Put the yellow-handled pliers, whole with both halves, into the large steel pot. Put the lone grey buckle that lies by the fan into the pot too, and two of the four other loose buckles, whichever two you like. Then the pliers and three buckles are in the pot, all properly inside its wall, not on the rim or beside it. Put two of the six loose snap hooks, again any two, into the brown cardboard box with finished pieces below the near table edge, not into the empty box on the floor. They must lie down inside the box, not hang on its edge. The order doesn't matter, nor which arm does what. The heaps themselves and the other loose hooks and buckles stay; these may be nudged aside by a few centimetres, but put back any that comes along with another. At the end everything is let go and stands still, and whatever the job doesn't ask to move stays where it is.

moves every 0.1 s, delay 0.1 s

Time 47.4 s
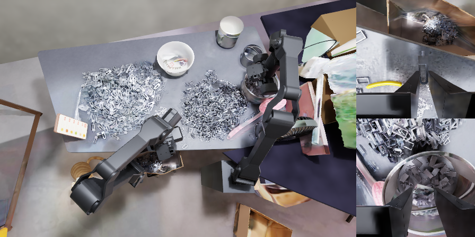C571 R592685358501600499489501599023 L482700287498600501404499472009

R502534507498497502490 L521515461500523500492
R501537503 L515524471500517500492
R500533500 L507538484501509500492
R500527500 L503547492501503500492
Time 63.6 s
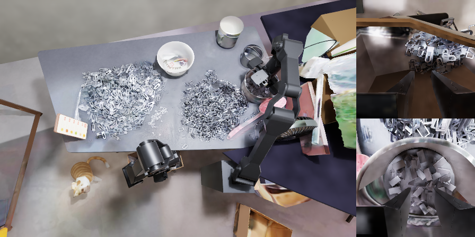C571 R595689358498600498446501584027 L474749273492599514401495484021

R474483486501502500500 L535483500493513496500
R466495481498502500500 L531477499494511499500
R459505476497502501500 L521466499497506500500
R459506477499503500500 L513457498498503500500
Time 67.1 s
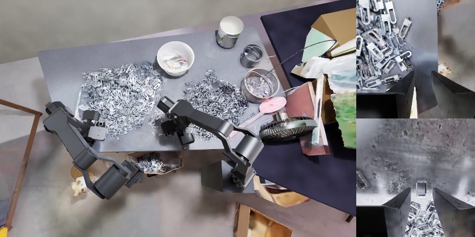C571 R503710308500600499466501594027 L411691293499600499493499400021

R500503500
R500504500
R500505500
R500505500
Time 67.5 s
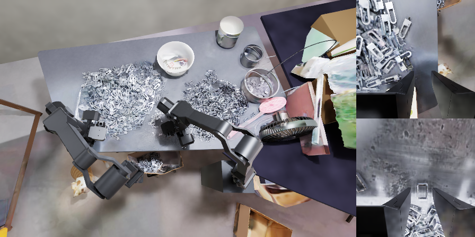C571 R503712308500600499466501594027 L411691293499600499493499400021

R501505499
R500505500
R500505500
R500505500
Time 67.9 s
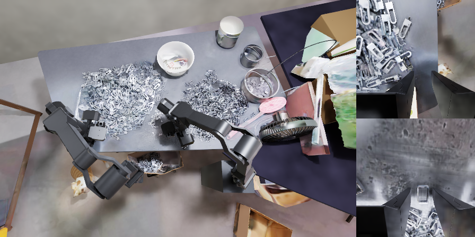C571 R503713308500600500466500594027 L411691293499600499493499400021

R500500500
R500500500
R500500500
R500499499
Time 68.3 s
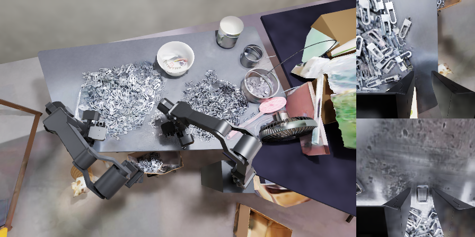C571 R503713308500600500466500594027 L411691293499600499493499400021

R501499499
hold
R500500500500500501474
R500500500500500501474
R500499500500500500488
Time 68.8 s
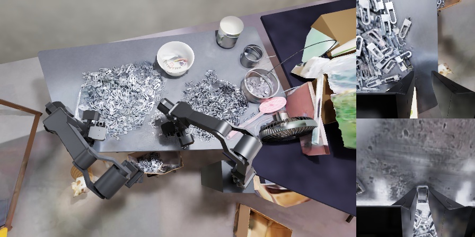C571 R503713308500600500466500594012 L411691293499600499493499400021

R500499500500500500490
R500499501500500500490
R501500501500500500490
hold
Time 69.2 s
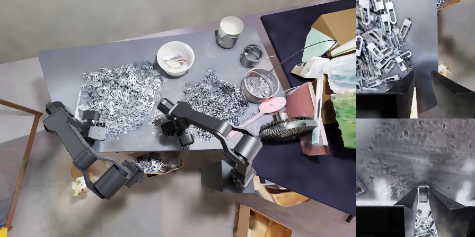C571 R503713308500600499466500594011 L411691293499600499493499400021

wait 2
R500494500
R500489500
R506475504
R513466507
R526459516
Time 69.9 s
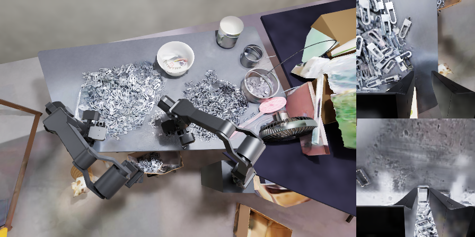C571 R505706309499600500466500594011 L411691293499600499493499400021

R537457522
R547462528
R552469530
R558480534
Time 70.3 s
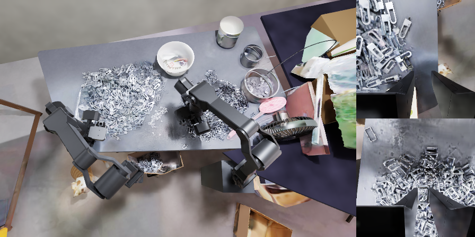C571 R520690318499600499466501594011 L411691293499600499493499400021

R561488536
R564493537
R564494537
R564495537
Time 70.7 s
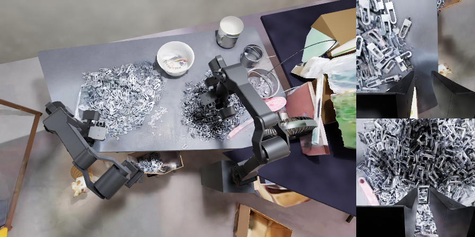C571 R545686332499600499466501594011 L411691293499600499493499400021

R564494538
R564494538
R564495537
R561497536501500499490
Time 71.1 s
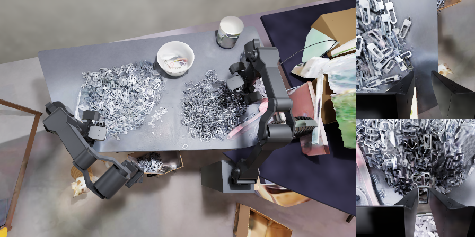C571 R572684347498600499466500594011 L411691293499600499493499400021

R559498534
R543511524
R528522516499500501490
R511534507
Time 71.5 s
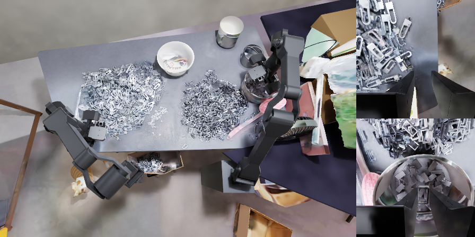C571 R592686358498600499466501594011 L411691293499600499493499400021

R504539503
R501537500
R501531501
R501518501
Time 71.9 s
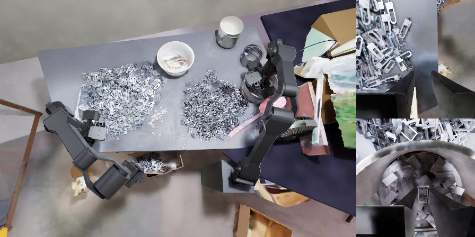C571 R594700359498600498466501594011 L411691293499600499493499400021

R500509500
R500503500
hold
hold
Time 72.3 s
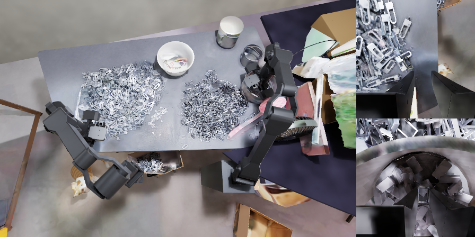C571 R594704359497600498466501594011 L411691293499600499493499400021

hold
R500500499500500500514
R499499500500500500514
R500491500500500499513
R500482500
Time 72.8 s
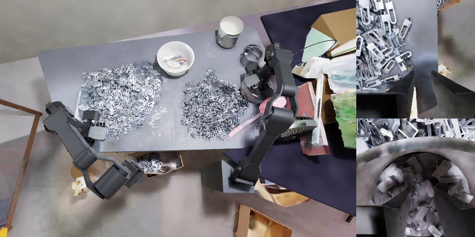C571 R594704359498600498466501594025 L411691293499600499493499400021

R500466499
R499453499
R489457490500499500500
R479465482500498500500
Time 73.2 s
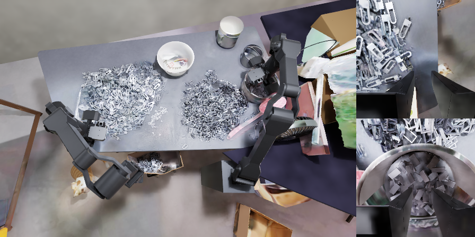C571 R593689359498600498465501594023 L411691293499600499493499400021

R463485470500495500500
R453499459499494500500
R447508453499494500500
R446508454501494500500
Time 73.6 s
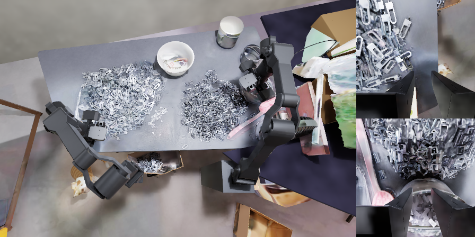C571 R578684346498600497459502591023 L411691293499600499493499400021

R445509453501493500500
R445510452500493500500
R445510452500494500500
R446509453500494500500
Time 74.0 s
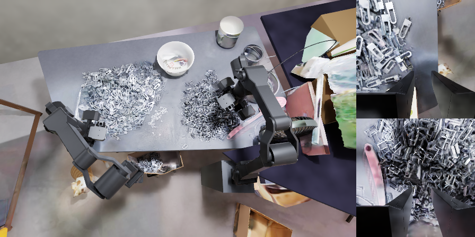C571 R555687327499600498451501587023 L411691293499600499493499400021

R446509453500494500500
R446509452500494500500
R446510452500494500500
R447511453500494500500
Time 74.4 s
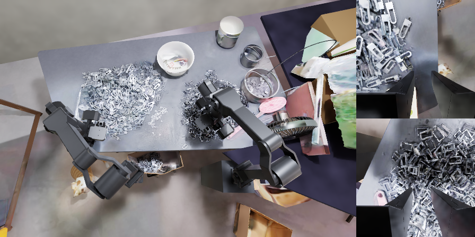C571 R533690308499600498443501582023 L411691293499600499493499400021

R453516459501494500500
R459522464500494499500
R469529473500494499500
R475534479500494500500
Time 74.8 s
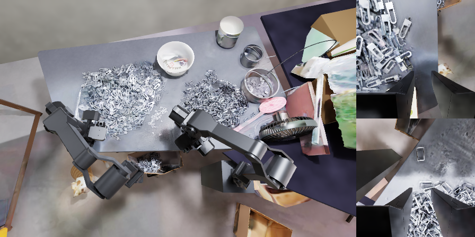C571 R514698293500600499436501577023 L411691293499600499493499400021

R484530486500495500500
R488524490500497500500
R494514496
R499507498
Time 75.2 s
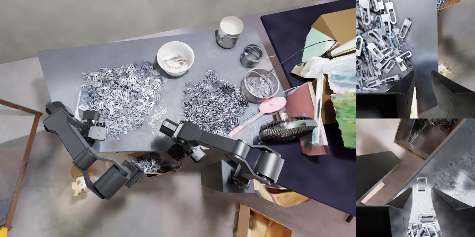C571 R508708288500600499432501573023 L411691293499600499493499400021

hold
hold
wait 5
R501502500
R501504501
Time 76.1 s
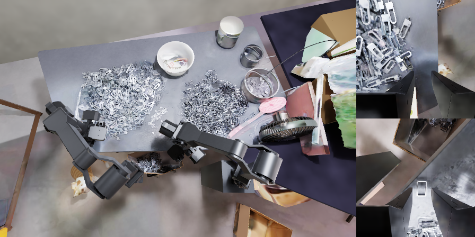C571 R508710287500600499432501573023 L411691293499600499493499400021

R501504501
R501504501
R500505500
R500505500
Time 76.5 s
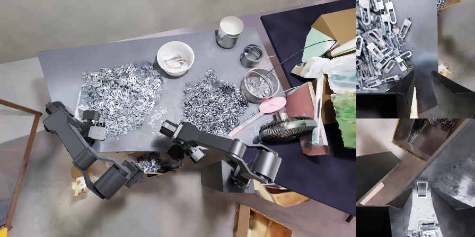C571 R508711288500600499432501573023 L411691293499600499493499400021

R500505500
R501505500
R500504500
R500505499
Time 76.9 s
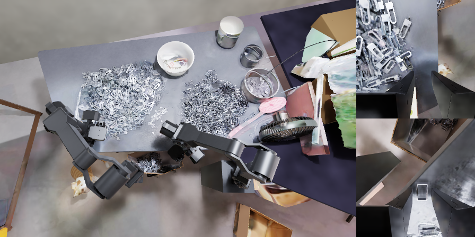C571 R508713288500600499432501573023 L411691293499600499493499400021

R500500500
R500500500
R500500501
R500499500
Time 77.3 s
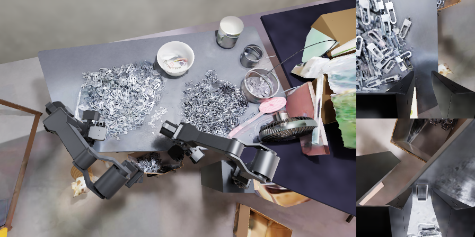C571 R508713288500600499432501573023 L411691293499600499493499400021

R500498499
hold
R500499500500500500477
R500499500500500500477
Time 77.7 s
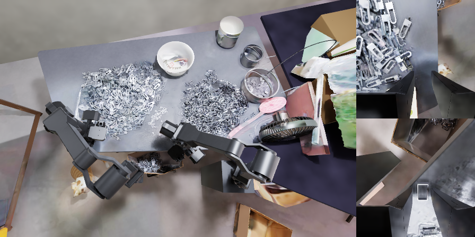C571 R508713288500600499432501573018 L411691293499600499493499400021

R500500500500500500490
R500499500500500501490
R500499500500500501490
hold
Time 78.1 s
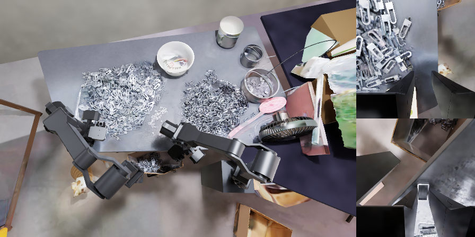C571 R508713288500600499432501573011 L411691293499600499493499400021

hold
hold
R500495500
R500490500
R505477505
